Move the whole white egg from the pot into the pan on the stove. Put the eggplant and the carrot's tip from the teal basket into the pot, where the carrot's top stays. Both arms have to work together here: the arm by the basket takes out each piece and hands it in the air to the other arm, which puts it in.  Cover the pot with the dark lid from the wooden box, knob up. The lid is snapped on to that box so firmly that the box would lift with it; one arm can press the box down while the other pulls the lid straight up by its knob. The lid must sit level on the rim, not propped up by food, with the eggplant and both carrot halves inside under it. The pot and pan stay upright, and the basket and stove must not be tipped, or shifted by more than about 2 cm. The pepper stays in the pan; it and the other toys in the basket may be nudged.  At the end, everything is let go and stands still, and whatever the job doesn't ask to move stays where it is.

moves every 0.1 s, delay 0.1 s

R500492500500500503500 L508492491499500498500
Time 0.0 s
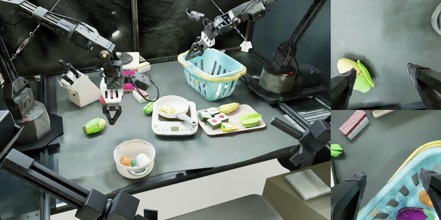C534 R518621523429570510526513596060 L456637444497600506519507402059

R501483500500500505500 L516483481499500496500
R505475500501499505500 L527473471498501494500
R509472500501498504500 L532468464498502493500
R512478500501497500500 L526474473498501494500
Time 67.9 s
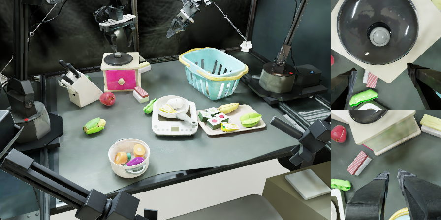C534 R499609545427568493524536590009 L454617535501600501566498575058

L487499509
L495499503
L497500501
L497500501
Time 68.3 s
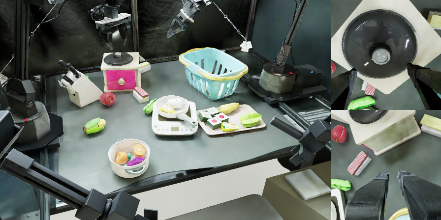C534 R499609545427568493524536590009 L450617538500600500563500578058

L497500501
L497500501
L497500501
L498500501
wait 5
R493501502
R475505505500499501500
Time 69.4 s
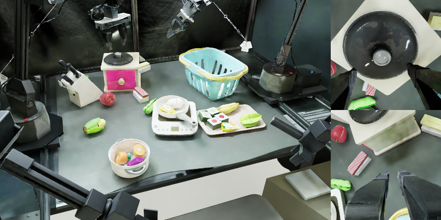C534 R499609545427568493525536590009 L449617538500600500563500578058

R453510510501498502500
R437516512502497502500
R432523509502496502500
R438524506502496503500
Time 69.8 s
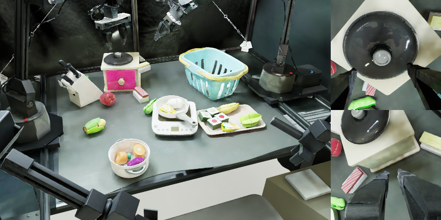C534 R483614550427568492524535591009 L449617538500600500563500578058

R456518502502497502500
R477506499501498502500
R490498496
R495495496
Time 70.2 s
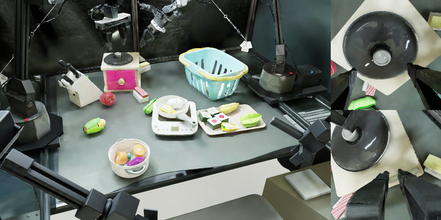C534 R470622552427568492521534591009 L449617538500600500563500578058

R496495495
R496493496
R497495495
R497495496
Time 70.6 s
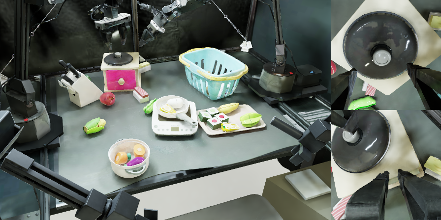C534 R470621552427567491521534592009 L449617538500600500563500578058

R499496498
R499497499
R500497500
hold
R500497501
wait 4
R500498500
hold
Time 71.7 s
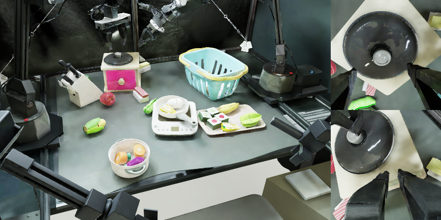C534 R469621551426567491520534592009 L449617538500600500563500578058

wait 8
R496504501499503498500 L501503500500500499495
R491507503498506497500 L501507499500500500495
R489510502497505497500 L501508499
R488514502497506497500 L500510498499500501492
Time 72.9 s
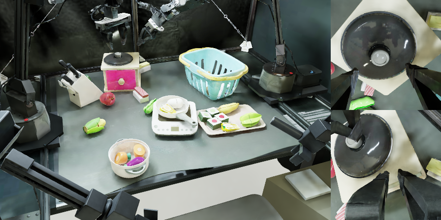C534 R467620551427568493525536590009 L450617539501600501563499578055

R488516503497507496500 L501512497499500501492
R489515503498506497500 L501511497499500501495
R492517501499503498500 L501515497
R495519500 L501518497
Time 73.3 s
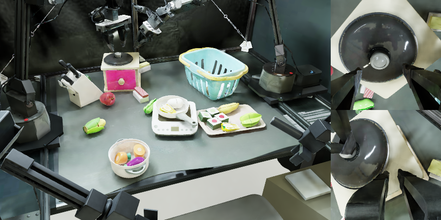C534 R464624552428570496532538587009 L450619539501600500563499578047

R497519500 L501518497
R500521500 L500517496499500501495
R503524498 L500515497499501501495
R504524497 L500513497
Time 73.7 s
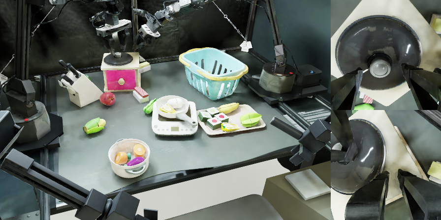C534 R463627553428569497532538587009 L450624539501600500563499578044

R505524498 L500509497499500501492
R505526497 L500505497500500500493
R505525497 L501504497
R506528497499500497500 L500502497499501501476
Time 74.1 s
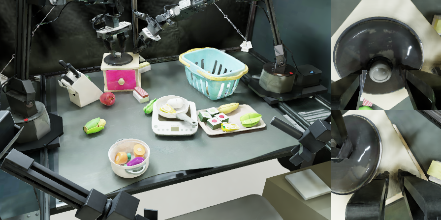C534 R463630553426567497532538587008 L450626539501600500563499578037

R508532497499499496500 L500500496499500501476
R509532495499499495500 L501500498500500500486
R510533496498500494500 L502500499500500499489
R510534496498500493500 L501500499500500500489
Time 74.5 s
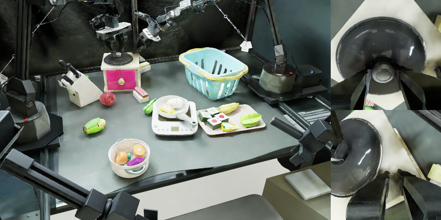C534 R463630553424565498531539587008 L450626538500600499563500578025

R510534496498499493500 L502500499500501500489
R510533496498499493500 L502500499
R510535495498499493500 L502497499
R510533496499499493500 L501495499
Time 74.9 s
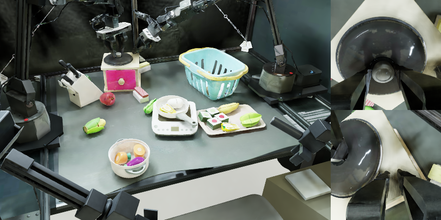C534 R463630553424565498531539587008 L450626538500600499563500578025

R510533495499499493500 L502492499
R510534495499499493500 L501489500
R511534496498499492500 L502488500
R511534497498499492500 L502486500
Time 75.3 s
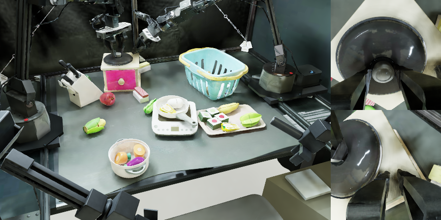C534 R462630553424564499531539587007 L449626538499600498563502578025

R511534496498499492500 L502484501
R511534496498498492500 L501484501
R511534496498498492500 L502486500
R511533497498499492500 L502487501
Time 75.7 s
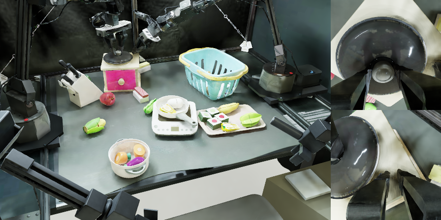C534 R462630553424565499531539587007 L449624538499600498563502578025

R511534496498499492500 L502486501
R511534496498499492500 L502486500
R511534497498499493500 L502486501
R512535497498499492500 L502486501
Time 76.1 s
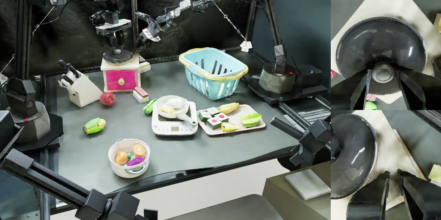C534 R462630553424565499531538587007 L449622538499600497563503578025

R511533497498499492500 L502486501
R511534497498499492500 L502486501503500498490
R511534496498499492500 L502486501503500499490
R511533497498499493500 L501486500
